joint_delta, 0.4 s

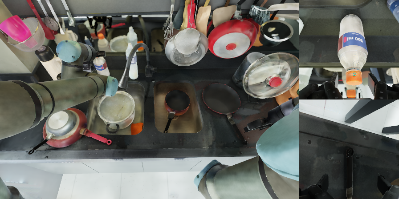R joints 36 -94 130 -116 -80 -67, 345 -471 254, 4 26 -96, -22 94 25, 88. L joints 74 -65 107 -180 -79 -10, 750 282 350, 74 0 -67, 0 100 0, 58. Camera 73 3 922, 55 -1 -83, -2 -100 0

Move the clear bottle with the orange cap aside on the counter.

L503526482492498502499
